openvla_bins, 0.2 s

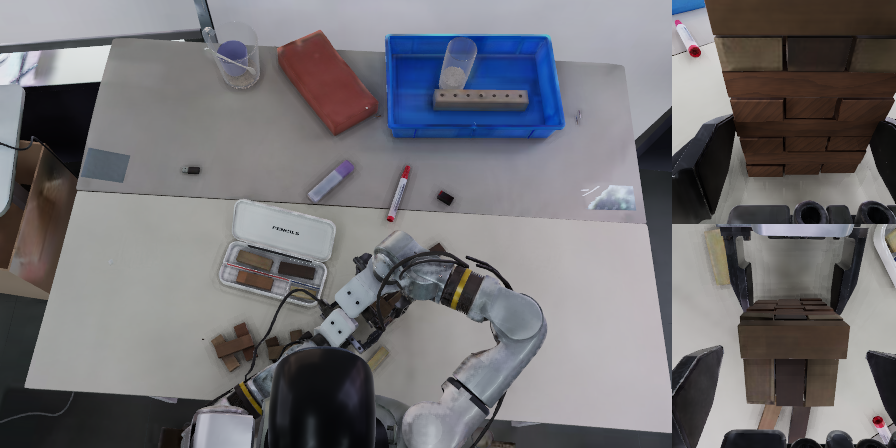R 75 122 989, -8 45 89, -62 -72 31, 81. L 66 161 1061, 76 -49 42, 63 71 -30, 71. Camera 1086, 0 -37 -93

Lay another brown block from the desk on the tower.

148 117 125 121 128 169 255 128 128 128 128 128 128 178
